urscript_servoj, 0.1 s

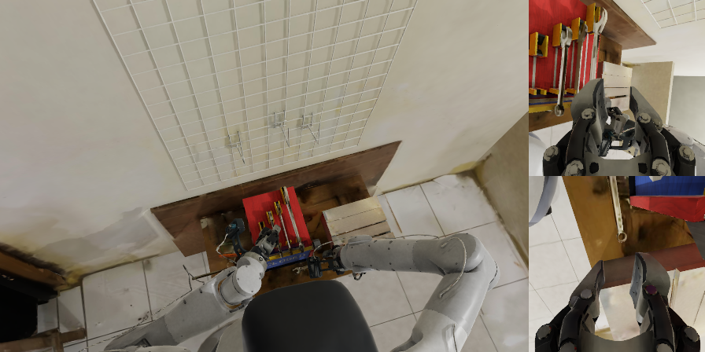R joints -1 -52 -57 -99 -43 -9 21, 342 -179 104, 12 25 -96, 98 15 16, 29. L joints 84 -62 -37 -121 -19 44 23, 396 18 312, 78 -39 -50, 27 -52 81, 25. Camera 54 43 1481, 41 1 -91, 0 -100 -1
servoj([-0.0130, -0.9131, -0.9966, -1.7242, -0.7419, -0.1635, 0.3634]) # right
rq_move(197) # right
servoj([1.4593, -1.0850, -0.6508, -2.1074, -0.3343, 0.7736, 0.4072]) # left
rq_move(205) # left

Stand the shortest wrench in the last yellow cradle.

servoj([-0.0675, -0.9561, -0.9952, -1.6640, -0.7795, -0.1578, 0.3280]) # right
rq_move(196) # right
servoj([1.4588, -1.0841, -0.6505, -2.1073, -0.3348, 0.7735, 0.4073]) # left
rq_move(204) # left
